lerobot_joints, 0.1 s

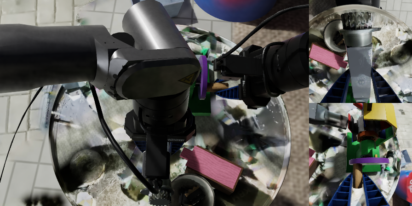R joints -65 -60 51 -89 84 -63 33, 466 -100 126, 17 54 -83, 98 2 21, 20. L joints -114 42 -98 -91 -57 -73 25, 317 31 146, -21 0 -98, -2 100 0, 41. Camera 126 34 797, 41 1 -91, 3 -100 0
{"right_j1.pos": -65.5, "right_j2.pos": -60.2, "right_j3.pos": 51.0, "right_j4.pos": -89.4, "right_j5.pos": 83.6, "right_j6.pos": -62.6, "right_j7.pos": 32.6, "right_grip.pos": 20, "left_j1.pos": -113.9, "left_j2.pos": 41.8, "left_j3.pos": -98.2, "left_j4.pos": -91.2, "left_j5.pos": -57.0, "left_j6.pos": -73.0, "left_j7.pos": 24.8, "left_grip.pos": 40}

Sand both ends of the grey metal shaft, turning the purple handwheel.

{"right_j1.pos": -63.5, "right_j2.pos": -59.2, "right_j3.pos": 52.3, "right_j4.pos": -89.1, "right_j5.pos": 85.0, "right_j6.pos": -60.5, "right_j7.pos": 31.9, "right_grip.pos": 13, "left_j1.pos": -113.9, "left_j2.pos": 41.8, "left_j3.pos": -98.2, "left_j4.pos": -91.2, "left_j5.pos": -57.0, "left_j6.pos": -73.0, "left_j7.pos": 24.8, "left_grip.pos": 0}
